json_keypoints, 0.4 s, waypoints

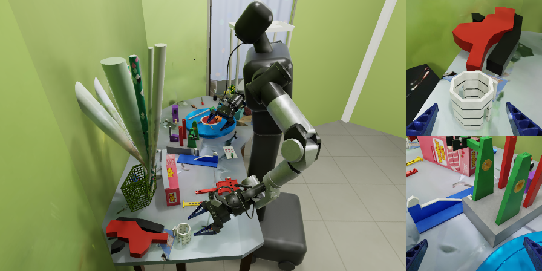R 236 -66 128, 51 78 -37, 84 -54 2, 103. L 212 567 68, 83 50 -26, 52 -86 1, 74. Camera 58 1124 886, 17 -81 -57, -98 -20 0
{"right": {"points": [174.9, -159.3, 173.2, 183.7, -32.9, 126.9, 287.7, -99.4, 129.8]}, "left": {"points": [113.1, 507.5, 99.1, 236.9, 526.9, 68.4, 188.0, 607.8, 67.9]}}

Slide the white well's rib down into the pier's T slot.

{"right": {"points": [174.9, -159.3, 173.1, 183.8, -32.8, 126.9, 287.7, -99.3, 129.7]}, "left": {"points": [144.3, 527.5, 87.7, 268.0, 546.4, 56.5, 219.7, 627.3, 56.2]}}
